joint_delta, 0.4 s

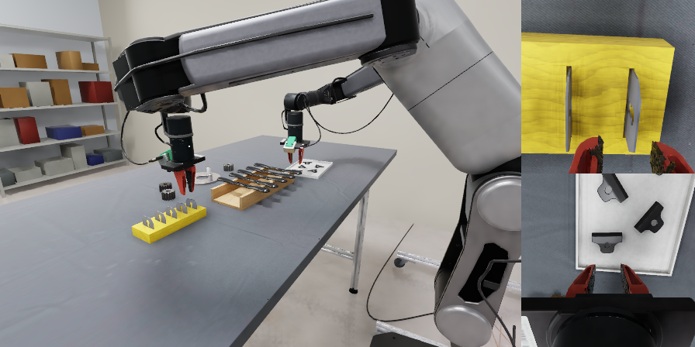R joints 21 133 -56 -23 -91 -19, 355 -269 60, 1 -9 -100, -99 -13 0, 32. L joints -26 141 -80 12 79 -58, 449 237 81, 0 -6 -100, -8 -100 6, 20. Camera -85 760 353, 48 -82 -30, -86 -51 0

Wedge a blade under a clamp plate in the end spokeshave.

R483499491482499491501 L511505493508495503499
